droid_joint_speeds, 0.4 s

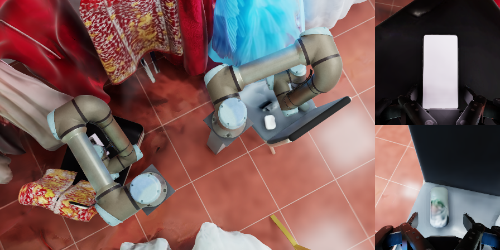R joints -22 -14 118 -204 -107 -118, -120 -666 501, -34 -2 -94, -9 100 1, 87. L joints 81 3 122 -223 -89 -185, 349 316 426, 14 -1 -99, -6 -100 0, 87. Camera -143 136 2888, 12 -11 -99, -66 -76 0

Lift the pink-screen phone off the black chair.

[0.00, -0.01, 0.00, 0.00, 0.00, 0.00, 0.00, 0.00, -0.02, 0.02, 0.01, 0.00, 0.00, 0.67]
